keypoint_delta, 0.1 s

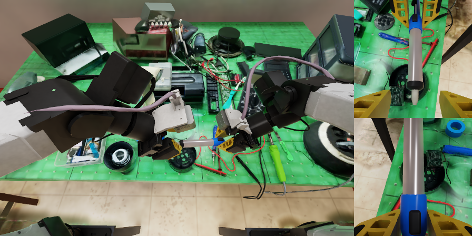R 119 421 189, -74 66 -12, -15 1 99, 22. L -8 357 171, 65 75 10, 16 0 -99, 45. Camera 550, -1 84 54, 100 1 0

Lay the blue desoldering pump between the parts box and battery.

R500500500497500521503500479 L516515503496502505497501496
